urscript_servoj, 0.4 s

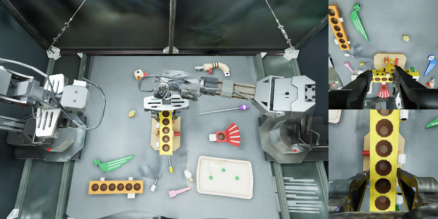R joints -14 32 -25 14 86 74, 51 27 128, -23 -1 -97, -3 100 0, 46. L joints 0 -39 18 0 92 -1, 3 272 314, -1 -31 -95, 100 0 -1, 32. Camera -146 29 828, 32 1 -95, 1 -100 0
servoj([-0.2386, 0.5567, -0.4391, 0.2479, 1.5064, 1.2991]) # right
rq_move(60) # right
servoj([-0.0033, -0.6720, 0.3218, -0.0028, 1.6006, -0.0207]) # left
rq_move(120) # left

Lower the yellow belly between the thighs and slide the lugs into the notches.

servoj([-0.2179, 0.5353, -0.4078, 0.2436, 1.4834, 1.3508]) # right
rq_move(255) # right
rq_move(118) # left
